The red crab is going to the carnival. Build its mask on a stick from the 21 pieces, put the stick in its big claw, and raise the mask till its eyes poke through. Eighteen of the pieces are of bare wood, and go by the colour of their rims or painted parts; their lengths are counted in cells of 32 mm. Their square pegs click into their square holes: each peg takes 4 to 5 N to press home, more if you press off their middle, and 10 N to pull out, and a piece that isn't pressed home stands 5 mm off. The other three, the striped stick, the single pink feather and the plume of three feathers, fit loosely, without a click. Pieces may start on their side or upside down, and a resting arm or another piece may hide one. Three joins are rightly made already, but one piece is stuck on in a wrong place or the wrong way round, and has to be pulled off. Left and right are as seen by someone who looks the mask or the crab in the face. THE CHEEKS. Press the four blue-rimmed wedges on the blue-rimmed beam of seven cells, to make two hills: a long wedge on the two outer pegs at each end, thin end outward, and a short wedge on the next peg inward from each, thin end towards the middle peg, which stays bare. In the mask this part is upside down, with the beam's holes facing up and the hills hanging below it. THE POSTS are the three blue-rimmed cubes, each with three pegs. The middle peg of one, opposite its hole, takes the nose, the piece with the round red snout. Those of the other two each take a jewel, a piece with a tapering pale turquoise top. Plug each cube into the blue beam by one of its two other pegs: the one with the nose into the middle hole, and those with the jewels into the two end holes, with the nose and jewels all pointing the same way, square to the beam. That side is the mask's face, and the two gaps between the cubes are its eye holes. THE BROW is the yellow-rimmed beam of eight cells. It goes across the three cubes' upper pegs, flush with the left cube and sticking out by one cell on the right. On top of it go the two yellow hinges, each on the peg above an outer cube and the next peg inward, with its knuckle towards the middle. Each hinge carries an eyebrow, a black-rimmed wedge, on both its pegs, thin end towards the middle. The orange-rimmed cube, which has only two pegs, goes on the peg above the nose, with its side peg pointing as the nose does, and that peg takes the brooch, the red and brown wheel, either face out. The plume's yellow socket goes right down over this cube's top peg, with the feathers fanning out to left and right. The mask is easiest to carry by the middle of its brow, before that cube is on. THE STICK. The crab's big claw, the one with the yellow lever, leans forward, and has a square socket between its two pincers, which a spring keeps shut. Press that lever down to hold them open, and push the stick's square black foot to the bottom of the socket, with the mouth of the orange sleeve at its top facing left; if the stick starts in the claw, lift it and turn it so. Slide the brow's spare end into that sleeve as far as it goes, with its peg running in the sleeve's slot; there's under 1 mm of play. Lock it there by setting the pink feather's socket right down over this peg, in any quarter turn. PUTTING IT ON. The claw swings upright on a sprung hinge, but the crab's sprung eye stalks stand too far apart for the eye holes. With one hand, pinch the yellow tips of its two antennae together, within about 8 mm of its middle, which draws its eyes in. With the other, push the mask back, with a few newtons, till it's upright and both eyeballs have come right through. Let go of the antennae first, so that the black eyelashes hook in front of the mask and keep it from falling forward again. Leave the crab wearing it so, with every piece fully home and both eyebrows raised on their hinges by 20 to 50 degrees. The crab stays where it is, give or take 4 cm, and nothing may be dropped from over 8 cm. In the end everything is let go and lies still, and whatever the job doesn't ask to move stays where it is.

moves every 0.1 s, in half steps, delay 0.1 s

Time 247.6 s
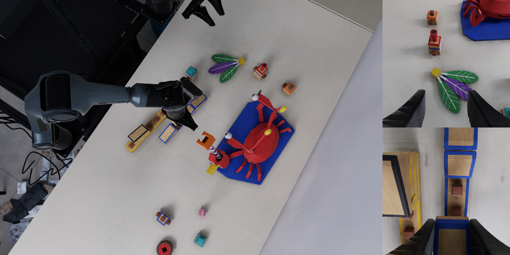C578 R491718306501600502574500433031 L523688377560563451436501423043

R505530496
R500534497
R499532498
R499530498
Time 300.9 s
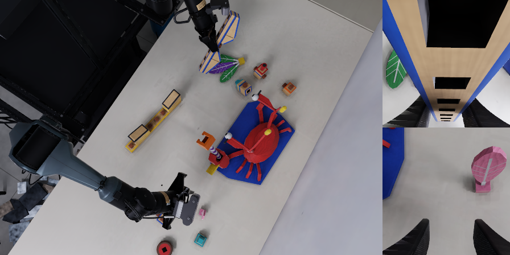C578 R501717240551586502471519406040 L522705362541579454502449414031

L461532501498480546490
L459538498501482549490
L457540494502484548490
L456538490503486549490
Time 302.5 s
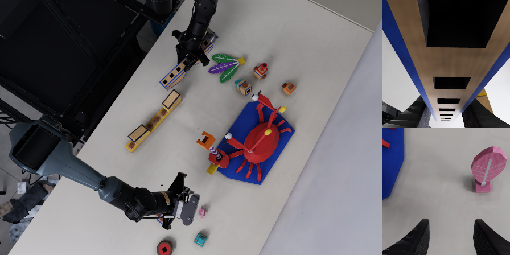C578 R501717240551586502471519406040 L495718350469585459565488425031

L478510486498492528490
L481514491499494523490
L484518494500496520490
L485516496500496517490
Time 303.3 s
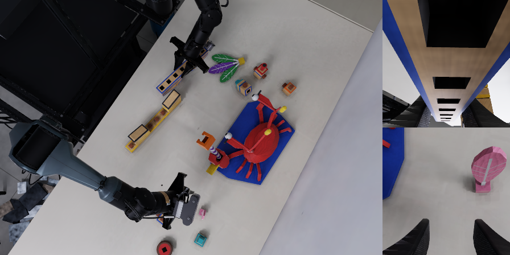C578 R501717240551586502471519406040 L492722347458579456569497428031

L491512504501496509490
L492510506501496509490
L490510507503496508490
L489510508503498508490
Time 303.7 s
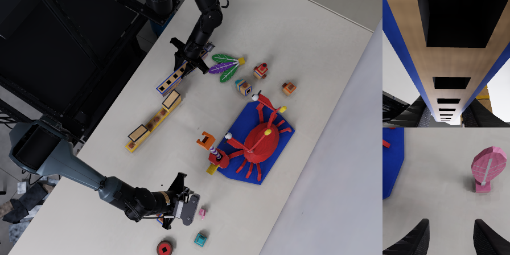C578 R501717240551586502471519406040 L492722346458579456569497428031

L489510508503498508490
L489508508503498508490
L489508508503496508490
L490508510503496508490
L490510510503498508490
L489508508503498508490
L489508508501498509490
L489508508501498509490
L489508508503498508490
L489508508504496509490
L489508508504496509490
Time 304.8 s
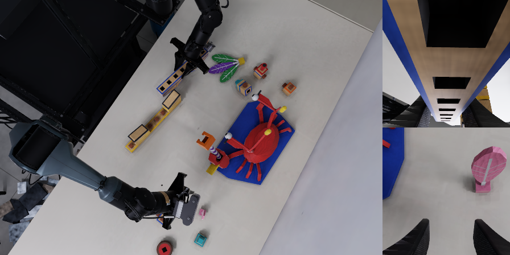C578 R501717240551586502471519406040 L493722346458579456569496428031

L492508506503498508490
L497504502501498504490
L498504501
L498504501
L497504502
L495504504
L495506504
L495506504
L495506504
L495506504
L495506504
L495504504
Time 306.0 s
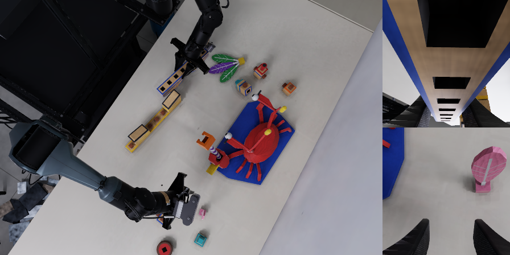C578 R501717240551586502471519406040 L493722346458579456569496428031

L495502504
L495502504
L495502504
L495502504
L495500504
L492506503
L488510501
L484518502500500507490
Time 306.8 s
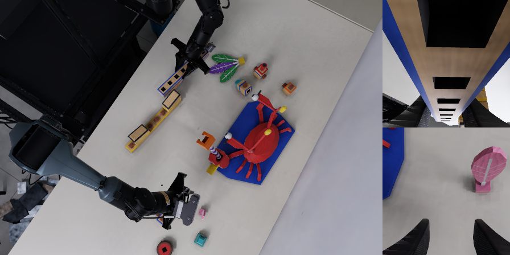C578 R501717240551586502471519406040 L493723346458579455570497429031

L484522502500498507490
L486522501500498507490
L487518499
L490516500
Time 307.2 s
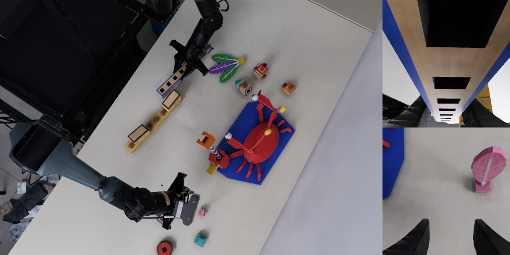C578 R501717240551586502471519406040 L492726346456577454571499430031

L490516500
L491518501
L491516501
L492514503
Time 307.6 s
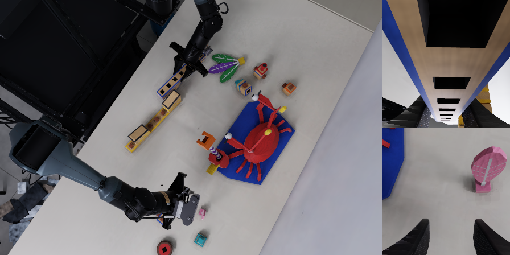C578 R501717240551586502471519406040 L492728346456577454572500430031

L492510503
L492508503
L491508504
L491508504
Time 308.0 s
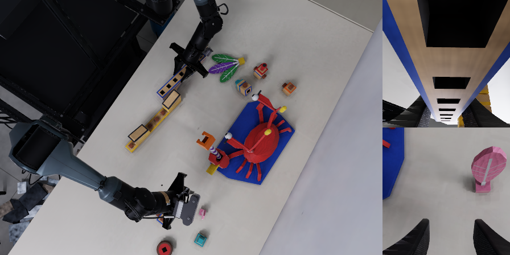C578 R501717240551586502471519406040 L492729345456577454572499430031

L492508506
L492506506
L492506506
L492508506
L492506506
L492508506
L492508506
L492506506
L492506506
L492508506
R501504492496498501500 L492508506502502503514
R503508483491496501500 L492506506502502503513
R508514463481490501500 L492506506501502502510
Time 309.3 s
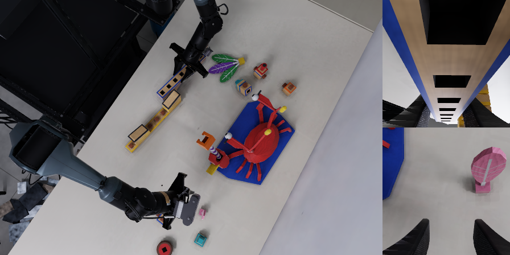C578 R502718239551586502471519406040 L491729345455577454572500430042

R509520447472482503500 L495502506
R510526441468480503500 L498494511
R510530441471482504500 L502486516
R512530459480488502500 L509472523
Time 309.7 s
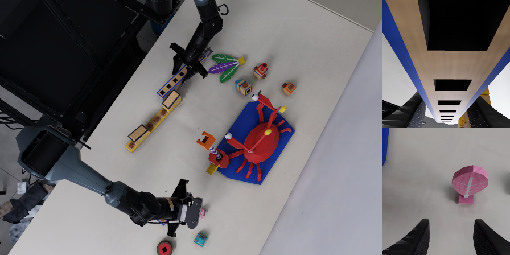C578 R504721233550586495478508403040 L492729345455577454571499430042

R513530473487492502500 L515462531502504499500
R509520486494496502500 L519460533500510490500
R506512491 L520464535497516482500
R502504496 L519474533496520474500
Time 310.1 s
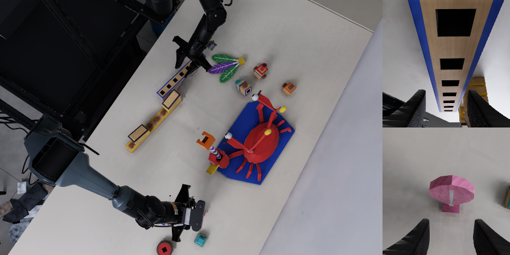C578 R506726229550586492481502402040 L495724350456578454570497428042

L516482533495524466500
L517486530495528462500
L518490532495528459500
L521492532495526459500
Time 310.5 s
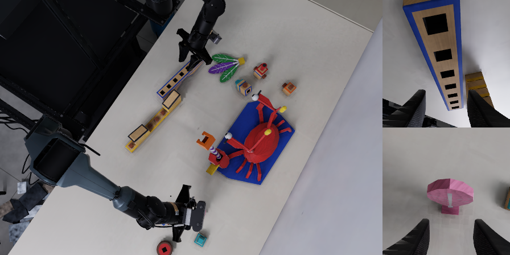C578 R506726229550586492481502402040 L498720354465583456559483421042

L523492532497526458500
L525490531497526458500
L525488531498526457500
L527488530498526457500
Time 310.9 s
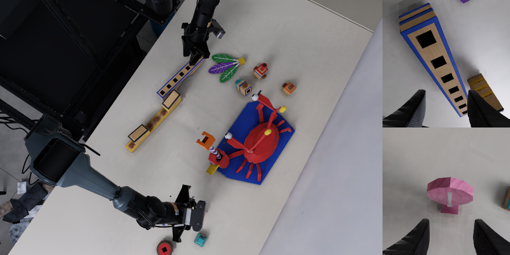C578 R506726229550586492482501402040 L501717358477587457541469414042

L527488530498526457500
L528486529500526458500
L530484528501526457500
L531482527500524456500
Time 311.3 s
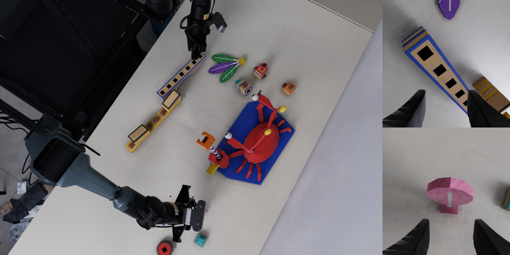C578 R506726229550586492482501402040 L505714361490590458521461410042

L531482527500524456500
L531480527502524454500
L531478527502524454500
L530476525502524454500
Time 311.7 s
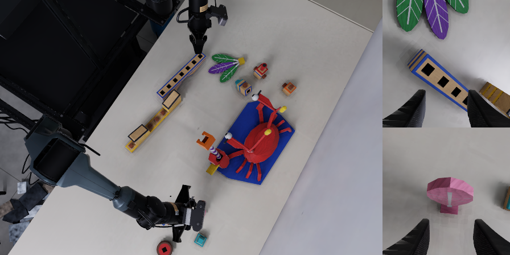C578 R506726229550586492482501402040 L509711365505590458499458409042

L532474524503524453500
L532472524503524453500
L532470524503522453500
L531468522506522454500
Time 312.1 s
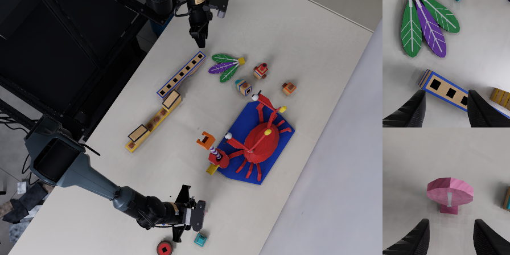C578 R506726229550586492482501402040 L514706368520588456478461411042

L531466522506522454500
L530464521508520453500
L527464520508520453500
L527462520507518451500
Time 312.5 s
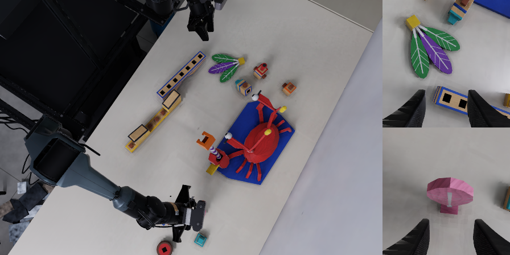C578 R506726229550586492482501402040 L518701372535582456459471413042

L524460520506520454500
L517470510505516467500
L514474509505514469500
L515474511503510470500
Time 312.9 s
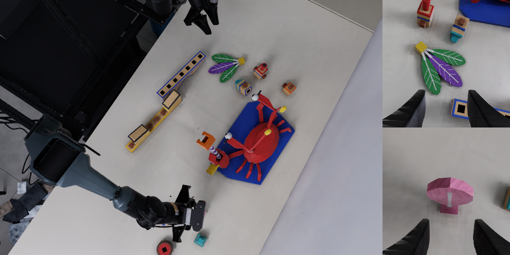C578 R506726229550586492482501402040 L520696374547575454446483418042

L515474511503510470500
L513478508504508475500
L513480508504506478500
L511478509504506478500
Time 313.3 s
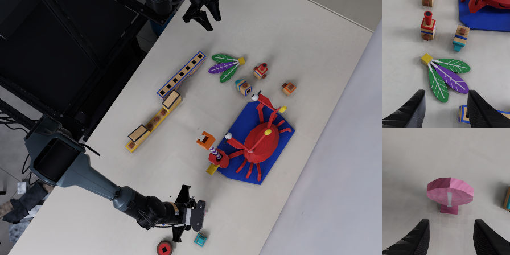C578 R506726229550586492482501402040 L522692376554570453440493420042

L510478507504506478500
L509482506502506482500
L508486504501504484500
L506488501501504487500
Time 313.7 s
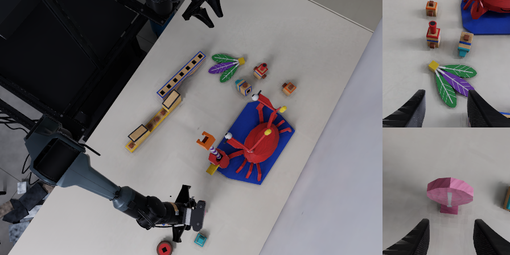C578 R506726229550586492482501402040 L523690377558567453437499422042

L506488501499502491500
L506490501499500491500
L504492499498500494500
L504492499
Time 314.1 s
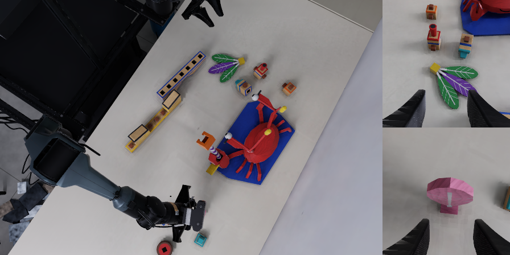C578 R506726229550586492482501402040 L523690377559566453437501423042

L504492499
L504492499498500494500
L504492499498500494500
L504492499
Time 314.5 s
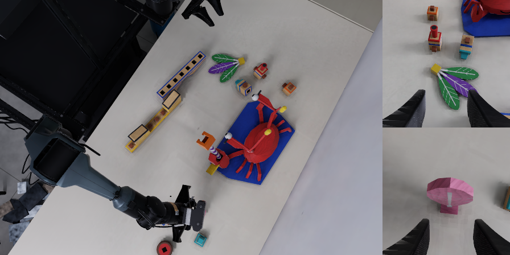C578 R506726229550586492482501402040 L523689377559565453437501422042

L503492498
L503494498
L503492498
L503492498496500495500
L503492498
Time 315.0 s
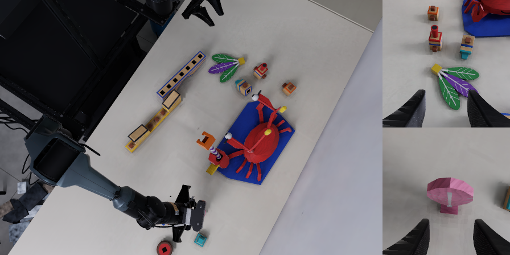C578 R506726229550586492482501402040 L523689377559565453437501422042

L503492498496502495500
L504492499
L503492498
L503494498
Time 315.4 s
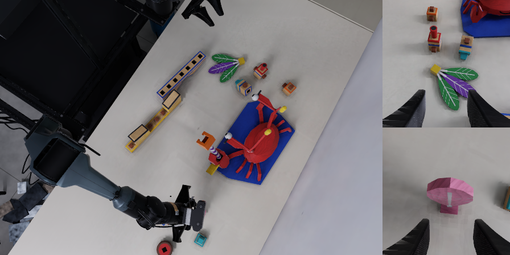C578 R506726229550586492482501402040 L523689377559565452436501423042

L504494499
L504494499
L504494499
L504494499
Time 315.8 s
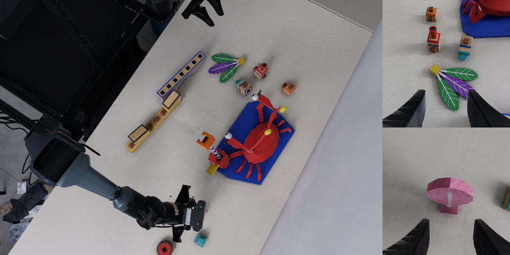C578 R506726229550586492482501402040 L523689377559565452436500423042

L504494499
L504494499
L504494499
L503496500
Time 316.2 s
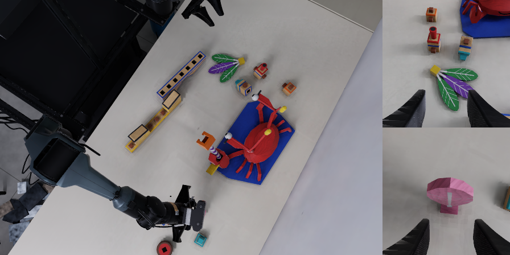C578 R506726229550586492482501402040 L523689377559564452436501423042

L502496499
L502496499
L504496499
L503496500
L503496500
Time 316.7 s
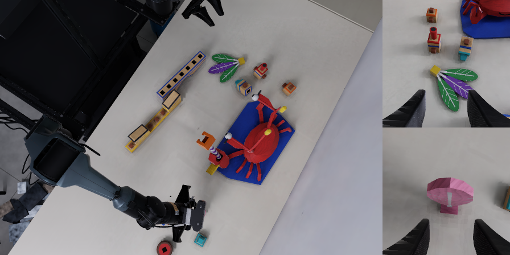C578 R506726229550586492482501402040 L523689377559564452437500423042

R504508502 L503496500
R510514503500502500500 L503496500
R513524501500504500500 L503496500
R516532501 L502496499
R514532502500506500500 L502496499
R510524500 L502496499
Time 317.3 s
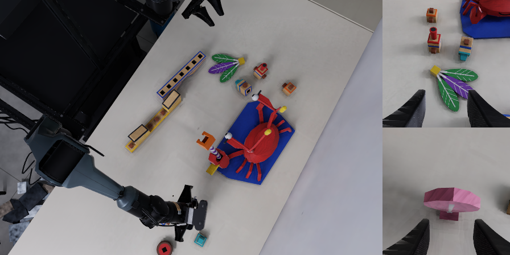C578 R508730228550586491482500402040 L523689377559564451436500423042

R507518500 L503496500
R507516500 L503496500
R510518500 L503496500
R509518499 L503496500
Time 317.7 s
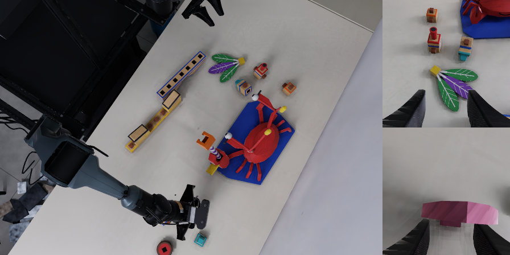C578 R509733228550586489481499402040 L523689377559564452437500423042

R508516501 L503496500
R507514503503504500500 L502496499
R506510501 L503496500
R503506500 L503496500
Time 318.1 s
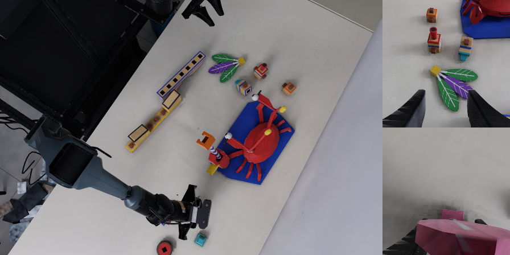C578 R511734229550586490480499402040 L523689377559564452437500423042

R500504500502502499460 L503496500
R500504500502502499460 L502496499
R498504501503502500476 L502496499
R500504503503502500481 L503496500
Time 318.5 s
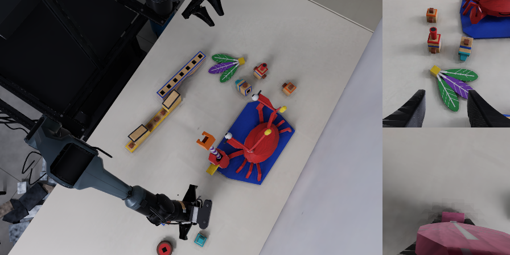C578 R511734228550586489480499402020 L523689377559564451437500423042

R500506503503502500481 L503496500
R500504503503502500481 L503496500
R500504503 L503496500
R498504501 L503496500
R498504501 L503496500
R500504503 L503496500
R500504503 L503496500
R500504503 L503496500
R500504503 L502496499
R500504503 L502496499
R498504501 L503496500
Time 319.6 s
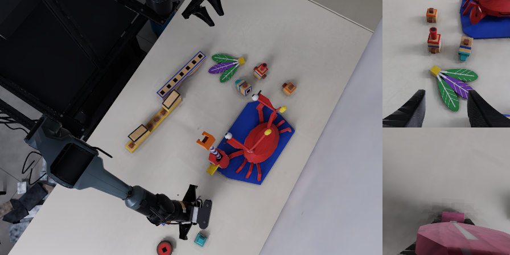C578 R511734228550586489480500402020 L523689377559564451436500423042

R498504501 L503496500
R498504501 L503496500
R498504501 L502496499
R498504501 L503496500
R500502503 L503496500
L503496500
R500492503 L502496499
R498484501 L503496500
R496466508 L503496500
R495448513501502502490 L503496500
R490434534502506503490 L503496500
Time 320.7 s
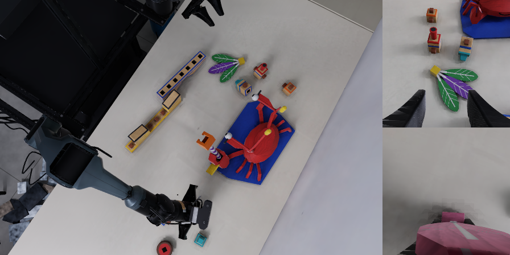C578 R511733229549587490478501402020 L523689377559564451437500423042

R484430553504508502490 L503496500
R476440569505512504490 L503496500
R467452578506514505490 L503496500
R467462571507516507490 L503496500
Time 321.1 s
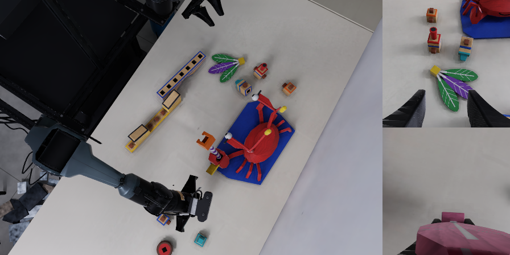C578 R508722239547587488472502404020 L523689377559564451437500423042

R463464568506516505490 L503496500
R459464569504518505490 L503496500
R459466566504518505490 L503496500
R455470564502520503490 L503496500
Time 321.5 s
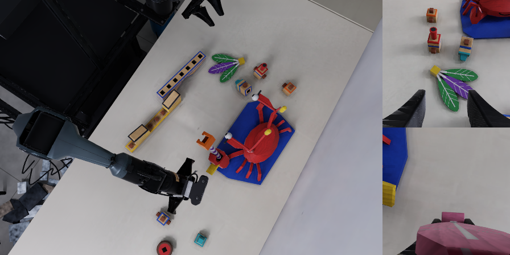C578 R503717250543589486463504407020 L523689377559564451437500423042

R452476567502522503490 L503496500
R455480554501520502490 L503496500
R454490555501522502490 L503496500
R452498559500526503490 L503496500
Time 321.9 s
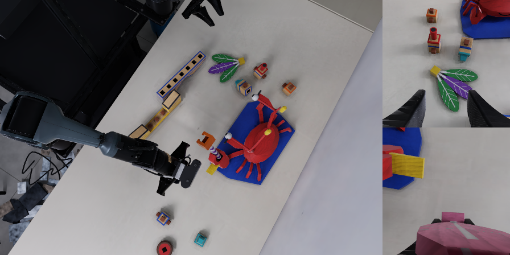C578 R497714261541590482453504412020 L523689377560564451437500423043

R452510559498530504490
R456520559498532504490
R461528552496530501490
R465532547494530499490
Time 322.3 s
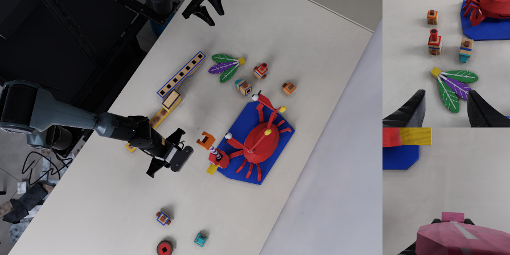C578 R491717271535590475439502421020 L523688377560563451437501423043

R475520528494520499490
R481522521493518497490
R481528518493516500490
R481532518493516500490
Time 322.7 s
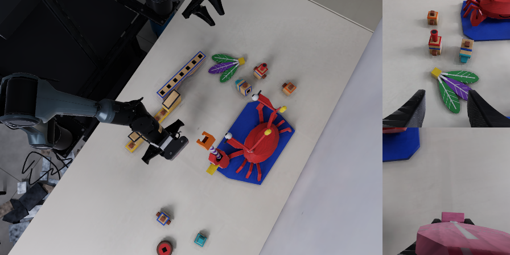C578 R489720277536588469431503428019 L523688377560563451437501423043

R482532513494512502490
R485530506496510501490
R486526501494506502490
R487524499496506501490
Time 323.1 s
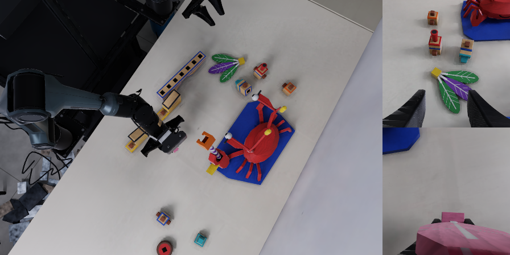C578 R488723281536587466428503431019 L523688377560563451437501423043

R490520500
R490520500
R490522497
R492520496
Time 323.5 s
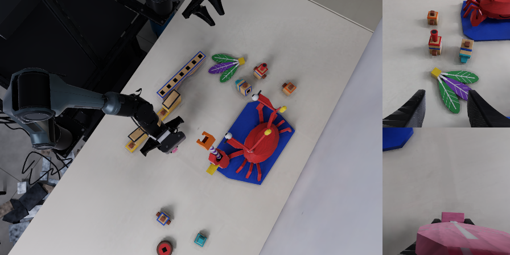C578 R487726281535587464426503433019 L523688377560563451437501423043

R492516496
R492510496
R489508495
R489508495
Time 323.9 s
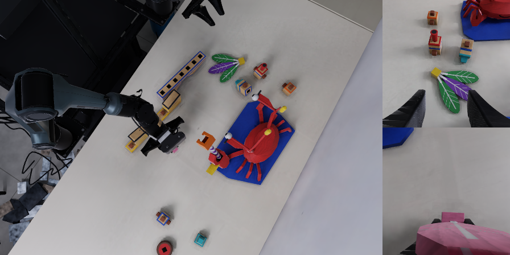C578 R488727281536587465426503433019 L523688377560563451437501423043

R489508495
R492506496
R492506496
R492506496
R492506496
R492506496
R492506496
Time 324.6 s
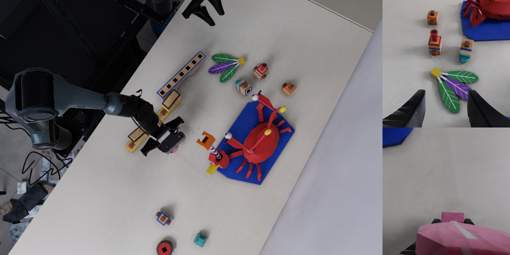C578 R487728281535587465426503433019 L523688377560563451437501423043

R493504497
R496502498
R498500497
R498500497
R498500497
hold
R498500497
R496500498
hold
R499506498
R499510498
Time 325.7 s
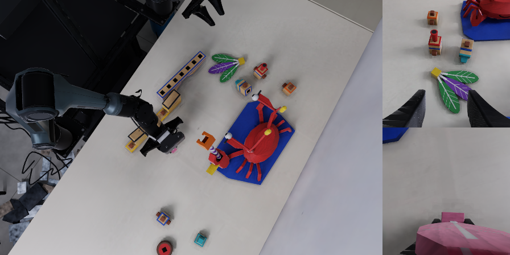C578 R487728281535587464427502432019 L523688377560563451437501423043

R500520500498498501490
R498524501
R501522504
R502516503
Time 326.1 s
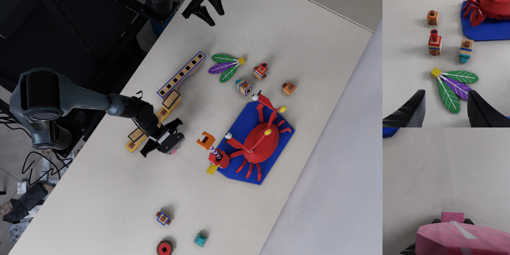C578 R486732280534587463427500432019 L523688377560563451437501423043

R502514503
R502514503
R501516504
R502514503
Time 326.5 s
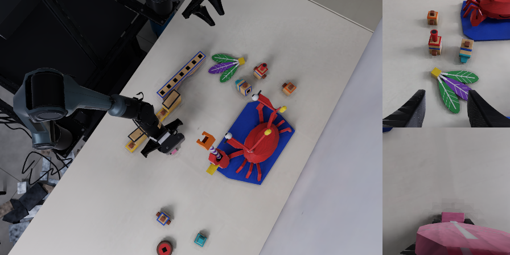C578 R486734280534587463427500432019 L523688377560563451437501423043

R502512503
R501510504
R501508504
R499508506
